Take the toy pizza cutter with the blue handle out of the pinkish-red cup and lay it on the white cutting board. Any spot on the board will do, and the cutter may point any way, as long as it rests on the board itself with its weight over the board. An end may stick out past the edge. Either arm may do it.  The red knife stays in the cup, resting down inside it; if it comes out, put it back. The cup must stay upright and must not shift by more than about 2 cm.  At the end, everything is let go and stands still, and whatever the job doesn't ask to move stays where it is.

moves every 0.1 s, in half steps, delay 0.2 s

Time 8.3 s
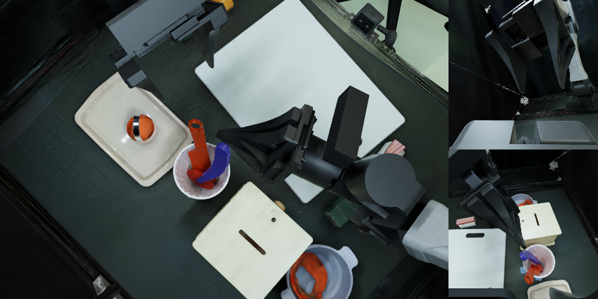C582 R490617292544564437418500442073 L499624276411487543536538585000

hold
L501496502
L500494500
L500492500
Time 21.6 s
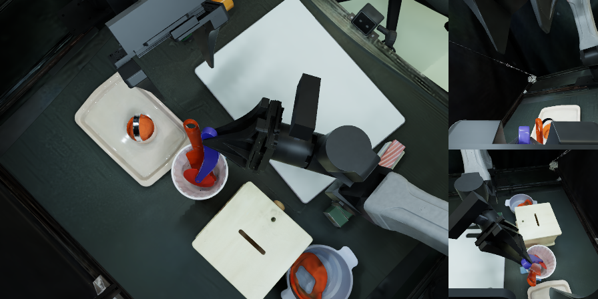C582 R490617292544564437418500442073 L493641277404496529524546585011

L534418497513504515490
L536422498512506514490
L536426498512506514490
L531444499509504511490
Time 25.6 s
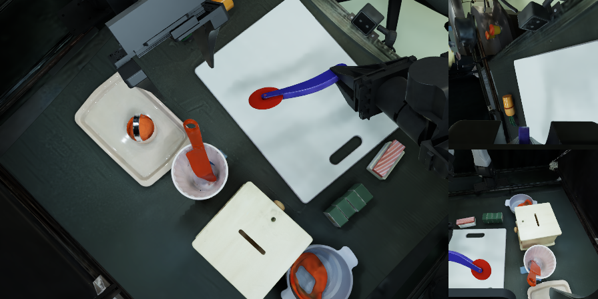C582 R490617292544564437418500442073 L551660311473566571519575437010

L507588518490512504490
L502564517498508501490
L500546518503506503490
L497522518504504502490
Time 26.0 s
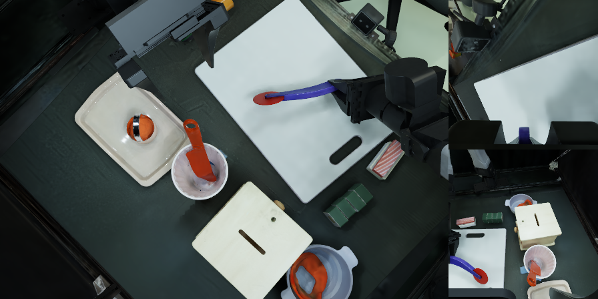C582 R490617292544564437418500442073 L555679311480577561511563424010

L497510518507504502490
L499508514506504500490
L501510513
L499514508
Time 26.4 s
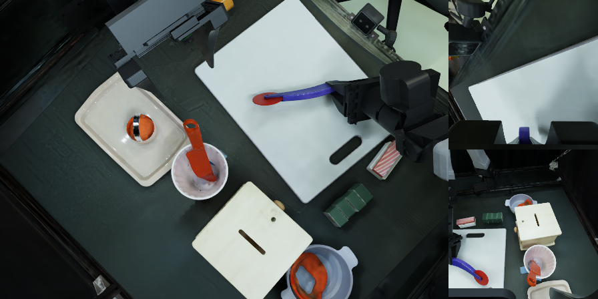C582 R490617292544564437418500442073 L554682312480576561510564424010

L501514507
L501514507
L503512503
L501506502
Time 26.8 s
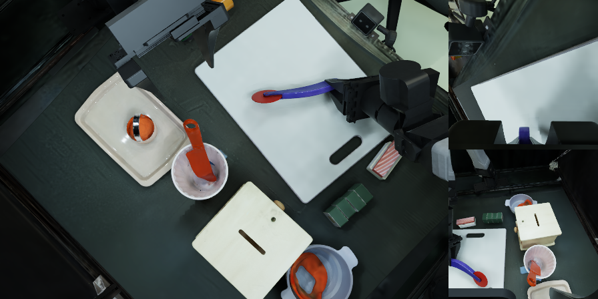C582 R490617292544564437418500442073 L554682313480575562509565425010

hold
hold
hold
hold
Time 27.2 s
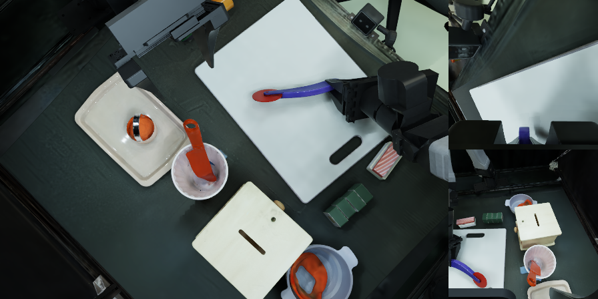C582 R490617292544564437418500442073 L555683314481575563509565425010

hold
L499498498498498501514
L500494500498500501511
L499490498498498501522
L499486496498498501508
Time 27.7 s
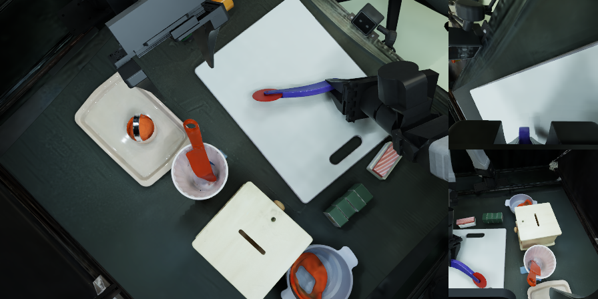C582 R490617292544564437418500442073 L555683314481575563509565425017

L499478493498498501519
L501472489498498501511
L501462483498498501516
L505454475497498500509
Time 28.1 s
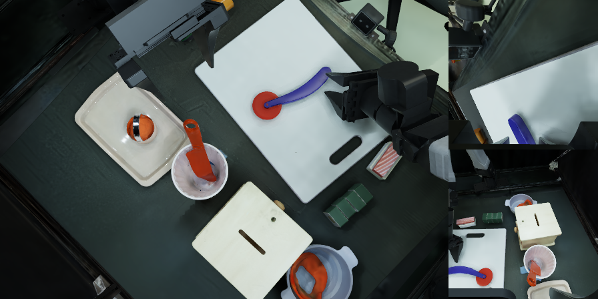C582 R490617292544564437418500442073 L555683314481575563508566425045

L508432464497498500506
L512420453
L517414443
L520418435493500498500
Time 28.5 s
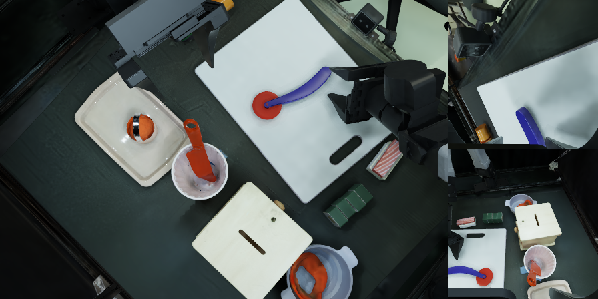C582 R490617292544564437418500442073 L555677313481574564508567426054

L520438435490500495500
L519456439488498495500
L515482453488498495500
L512494465488500495500
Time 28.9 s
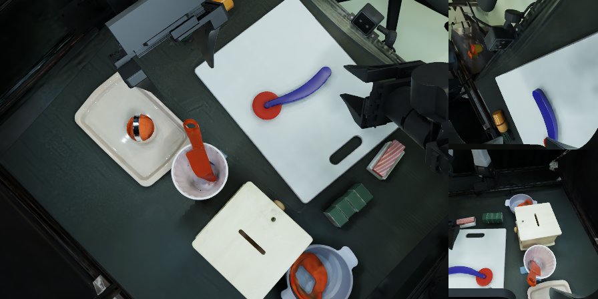C582 R490617292544564437418500442073 L557662308479572567507569428054

L509498474490500495500
L506494479493500498500
L504490483
L504488483
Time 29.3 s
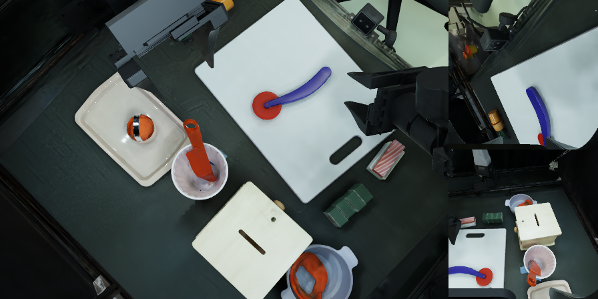C582 R490617292544564437418500442073 L558662304481574564508566425054

L504486486
L501488492
L500494497
hold
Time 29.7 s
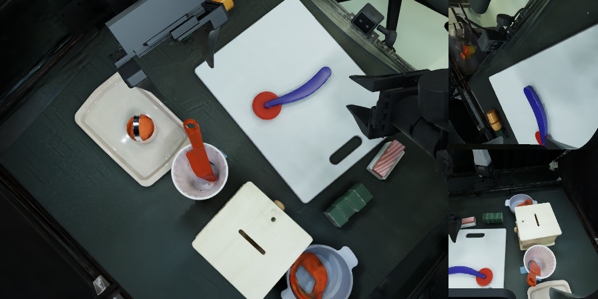C582 R490617292544564437418500442073 L559661302481575563508565424054

L500498503
L498496504
L498496504
L498494504
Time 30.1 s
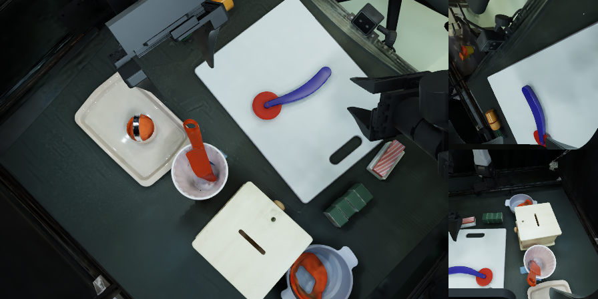C582 R490617292544564437418500442073 L559661302481576562508564424054

L498494504
L498494504
L498496504
L498496504
L498496504
L498496504
L498496504
L497496503
L497498503
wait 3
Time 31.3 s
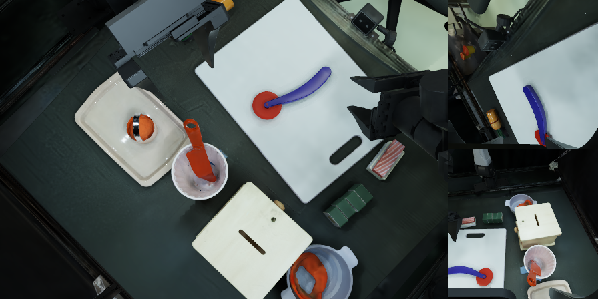C582 R490617292544564437418500442073 L559661302481576562508565424054

hold
hold
hold
hold
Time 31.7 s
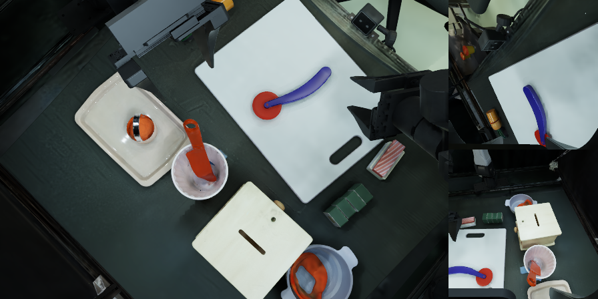C582 R490617292544564437418500442073 L559661302481576562508565424054

done
